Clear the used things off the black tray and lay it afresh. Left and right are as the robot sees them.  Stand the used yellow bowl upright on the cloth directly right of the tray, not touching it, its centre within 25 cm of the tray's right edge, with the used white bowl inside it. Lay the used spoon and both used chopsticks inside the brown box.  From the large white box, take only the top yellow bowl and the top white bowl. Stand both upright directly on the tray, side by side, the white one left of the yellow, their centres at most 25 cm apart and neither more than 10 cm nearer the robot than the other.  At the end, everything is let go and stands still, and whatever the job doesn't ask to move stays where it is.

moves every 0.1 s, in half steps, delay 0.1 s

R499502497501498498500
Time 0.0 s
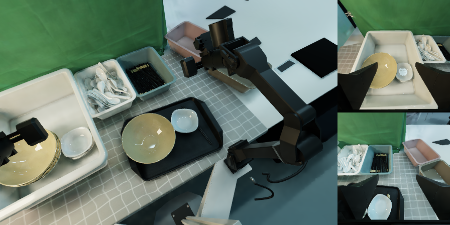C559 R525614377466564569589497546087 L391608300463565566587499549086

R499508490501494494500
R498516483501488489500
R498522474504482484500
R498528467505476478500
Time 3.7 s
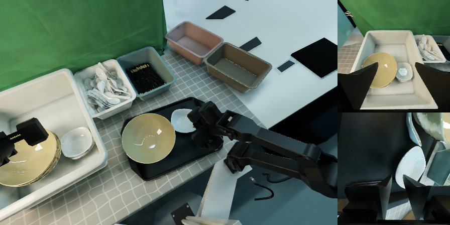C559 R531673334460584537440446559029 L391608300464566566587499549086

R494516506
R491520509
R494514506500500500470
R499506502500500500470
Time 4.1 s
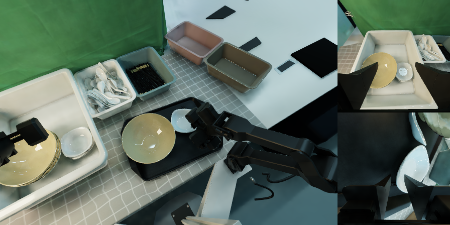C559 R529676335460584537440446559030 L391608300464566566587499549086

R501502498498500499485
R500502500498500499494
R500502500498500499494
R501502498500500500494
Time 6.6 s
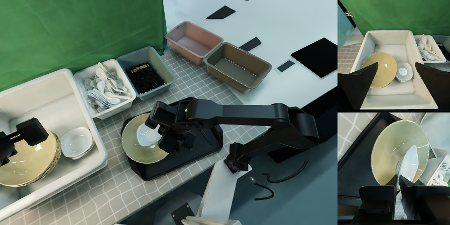C559 R493653318459590515416456533003 L391608300464566566587499549086

R494502499
hold
hold
hold
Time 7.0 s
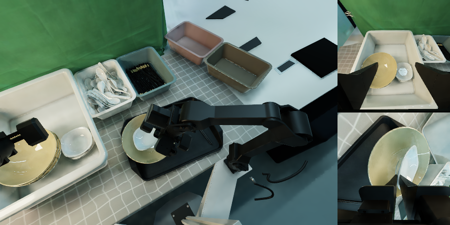C559 R491654317460591513414458530003 L391608300464566566587499549086

hold
R500512500
R501524498497500496498
R503524499
R502522501498500495498
R503528499498500495498
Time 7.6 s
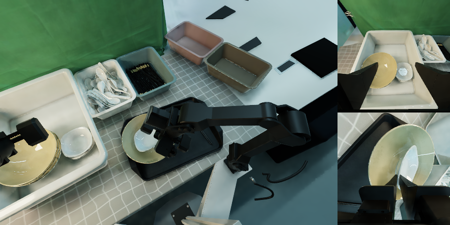C559 R491658317461591512414460530003 L391608300464566566587500549086

R501524498
R501524498498500495498
R501528498497500494498
R503524499
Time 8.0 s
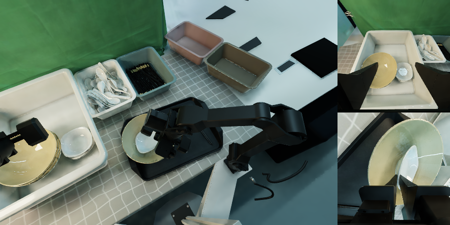C559 R491663317464593511412462531003 L391608300464566566587500549086

R503522499497500496498
R504532497498500492498
R505528498499500493498
R505516498500500496516
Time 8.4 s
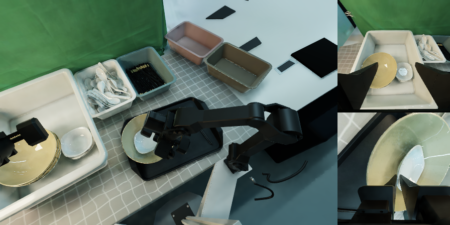C559 R491666317466593511412464531005 L391608300464566566587500549086

R504508497499500497516
R505508498497500496514
hold
hold
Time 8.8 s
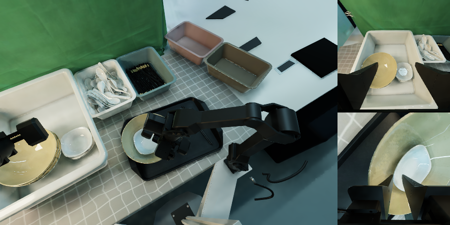C559 R492668316468594510411467531021 L391608300464566566587500549086

hold
hold
R509474496502500505500
R518448492504500509500
R539440492506494517509
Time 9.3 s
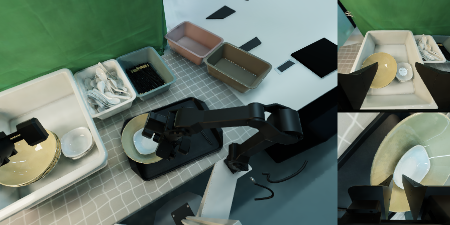C559 R493667316467594510411466531020 L391608300464566566587500549086

R555446492508490523509
R541468496505492516511
R519486495502494508505
R508496498
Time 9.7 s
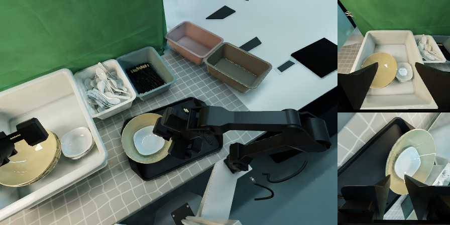C559 R501656315455588512415453525034 L391608300464566566587500549086

R510498499501498503500
R509496500503498504500
R510496499
R507494499501498503500
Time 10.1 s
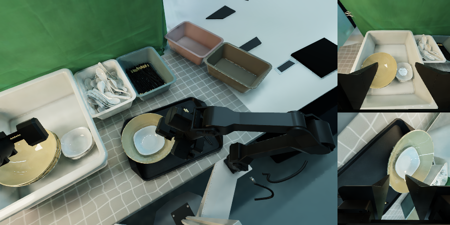C559 R502655314453587512416451524036 L391608300464566566587499549086

R508498498501498503500
R510498499
R508496498501498503500
R507494499502498505500
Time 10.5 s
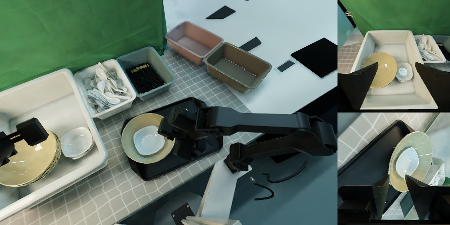C559 R504654314451586512417449522036 L391608300464566566587500549086

R509498500
R504498500
hold
hold
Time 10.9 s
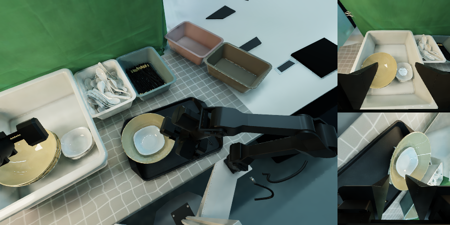C559 R505654314449585513418448522036 L391608300464566566587500549086

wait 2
R501512498
R503524499
R502530497
R503530499
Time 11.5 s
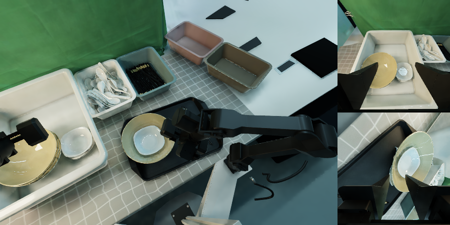C559 R505657314449585512417448521036 L391608300464566566587499549086

R501528498
R497528501
R492528502
R492526502
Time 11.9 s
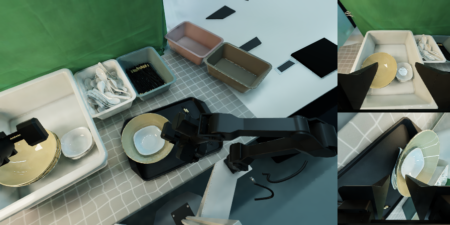C559 R505662313449585512417448521036 L391608300464566566587499549086

R489524503
R486522504
R492514502500500500464
R497504501500498500464
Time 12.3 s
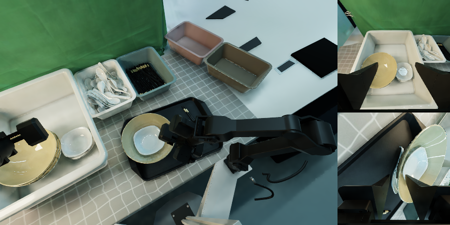C559 R503666314449585512418448521036 L391608300464566566587500549086

R500500500500498500480
hold
hold
hold
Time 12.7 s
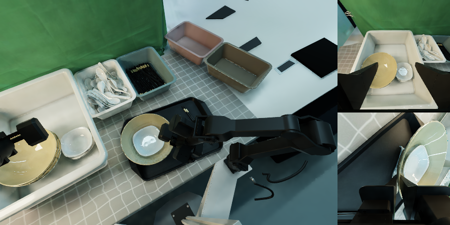C559 R503667315449585512418448521002 L391608300464566566587500549086

R503470502
R506440501
R517416503501510503498
R528408504503520504497
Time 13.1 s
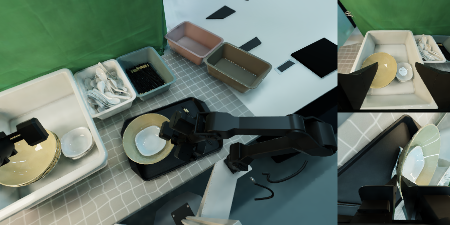C559 R504663314451587511416450521003 L391608300464566566587500549086

R540424502502528505497
R547442501500532504497
R548452499500534504497
R547450501502536505497
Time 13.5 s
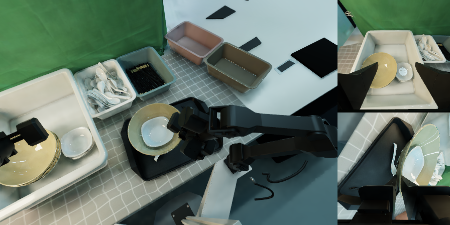C559 R511648314452585520422448534003 L391608300464566566587500549086

R545454502502534505497
R540458502500530504497
R522474501501516503497
R506488501
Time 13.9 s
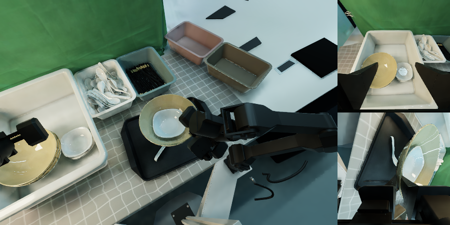C559 R520639314456584532432446550003 L391608300464566566587500549086

R499496502
R499496502
R499496502
hold
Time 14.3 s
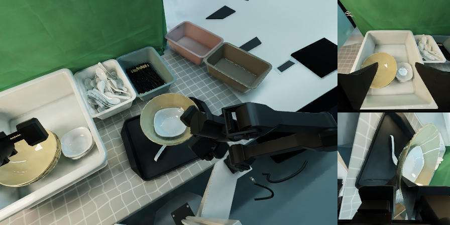C559 R521638314457584533433446551003 L391608300464566566587500549086

hold
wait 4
R501500503498504499497
R503502511496514500497
R507506520494526499497
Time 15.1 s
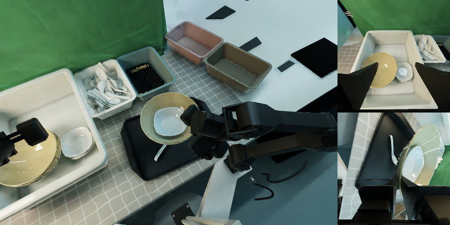C559 R521638314457584534435446553003 L391608300464566566587500549086

R510510531490540497497
R516512541489552496497
R521514548488562498497
R529516555486572497497
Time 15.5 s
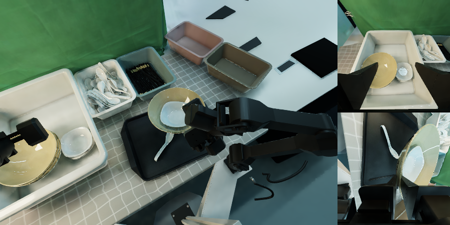C559 R524640320469587539453450573003 L391608300464566566587500549086

R534516558486580497497
R542518560488586498497
R549520560488590498497
R555518558490594497497
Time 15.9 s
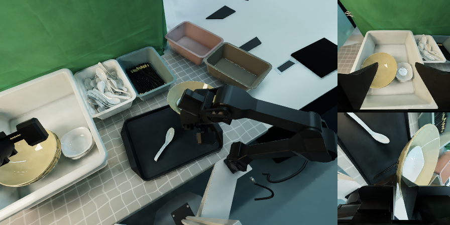C559 R531643331495591542500458591003 L391608300464566566587500549086

R559518554493594496497
R564518549495594497497
R566518541496592495497
R567516535498590495497
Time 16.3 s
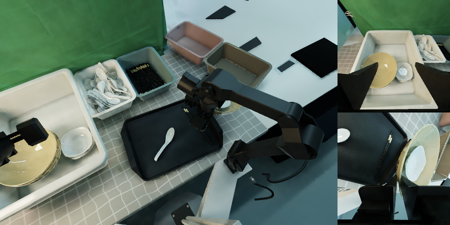C559 R542646341522592532556461574003 L391608300464566566587500549086

R566516530499584493497
R562514525499578493497
R558512519500568491497
R550510512500558491497
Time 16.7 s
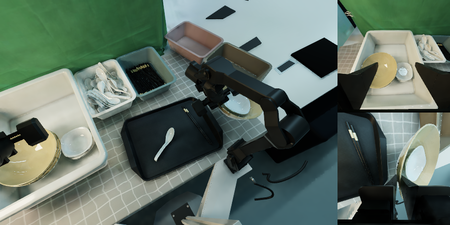C559 R553649347540591514585458532003 L391608300464566566587500549086

R542508507499546493497
R532508504500534496497
R520504502499520497497
R507502499499508497497
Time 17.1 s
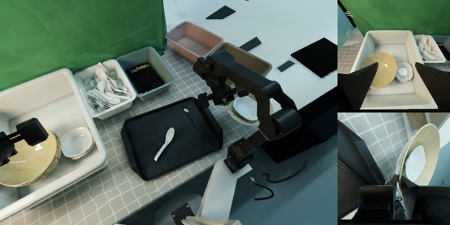C559 R560650349546589502589454506003 L391608300464566566587500549086

hold
hold
hold
hold
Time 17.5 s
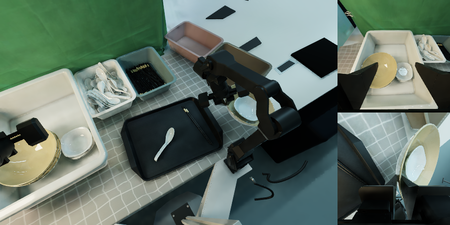C559 R561651349547588501588453504003 L391608300464566566587500549086

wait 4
R500512500
R500526500
R500522500
R500522500
R499526502
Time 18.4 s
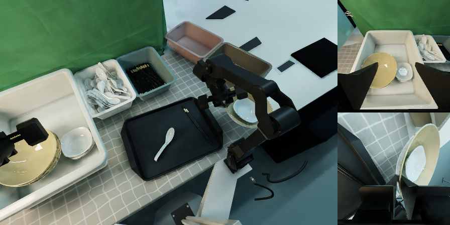C559 R561654349547588501588453504003 L391608300464566566587500549086

R500524500
R499524502
R500526500
R499522502
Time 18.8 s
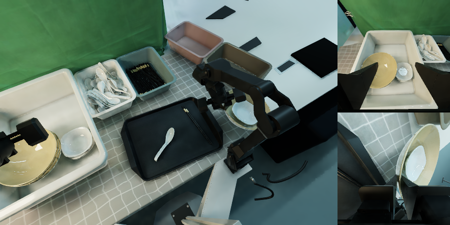C559 R561659349547588501588453504003 L391608300464566566587500549086

R500522500
R500526500
R500524500
R500524500
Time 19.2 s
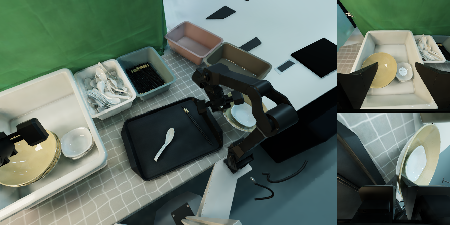C559 R561664349547588501588453504003 L391608300464566566587500549086

R499526502
R500524500
R500512500500500500526
R498504499499500502526
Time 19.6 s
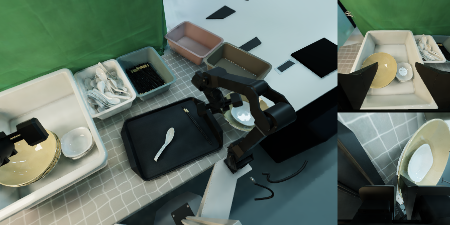C559 R561668349548588501588452504005 L391608300464566566587500549086

R498502499499500502521
hold
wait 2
R481468501
R463434500
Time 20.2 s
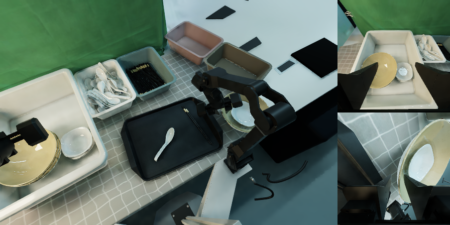C559 R561668349547588501588453504029 L391608300464566566587500549086

R444418494501506510507
R434422486501512519507
R437440486508512527510
R448454487512510527505
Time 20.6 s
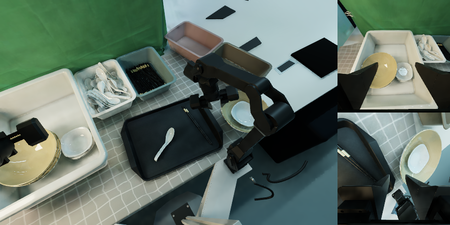C559 R550653348540592500592460500037 L391608300464566566587500549086

R473478494509506517500
R490492497503502506500
hold
hold
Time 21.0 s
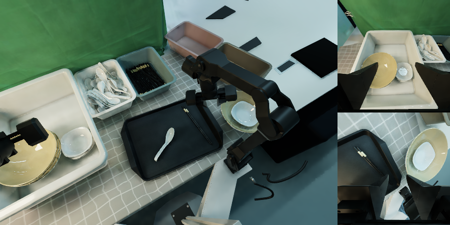C559 R544649347531595504595469494042 L391608300464566566587500549086

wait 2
R496502500
R482506499503504504500
R459514495505510507500
R440520492508514511500
R426526484508518514500
R413530475507520516500
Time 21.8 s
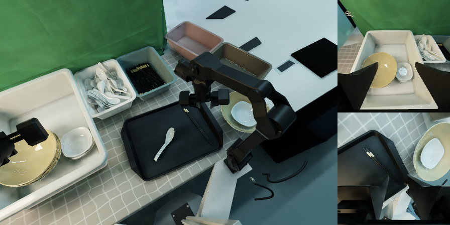C559 R535651346526596506596475487042 L391608300464566566587500549086

R408532465505522519500
R402534454503522520500
R402532445501524519500
R407532437499524518500
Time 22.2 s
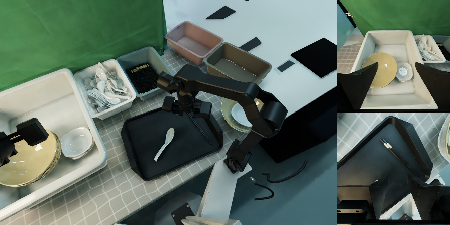C559 R516658338516599507595487471042 L391608300464566566587500549086

R414530432497522517500
R426530431494522515500
R437524433492518514500
R452520441492516510500
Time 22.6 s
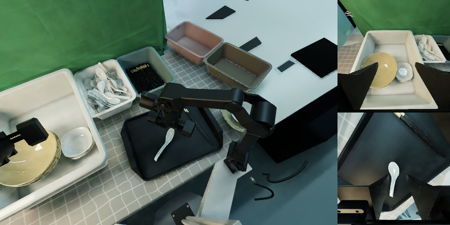C559 R500664325506600504590496457042 L391608300464566566587500549086

R466514454494512506500
R482510471496508503500
R492506489
hold
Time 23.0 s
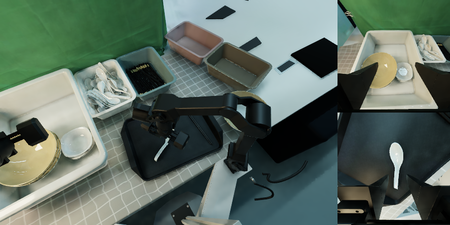C559 R494666318502600500587498450042 L391608300464566566587500549086

hold
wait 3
R499512497500500500495
R497524496500504500495
R498530495
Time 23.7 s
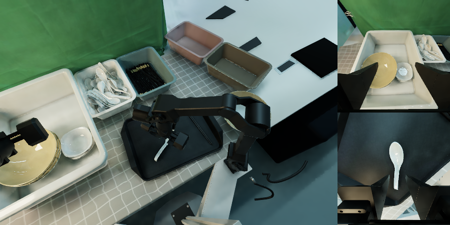C559 R494668317502600500587498450037 L391608300464566566587500549086

R500530496500504500500
R500528496500504500500
R500520496
R499520497
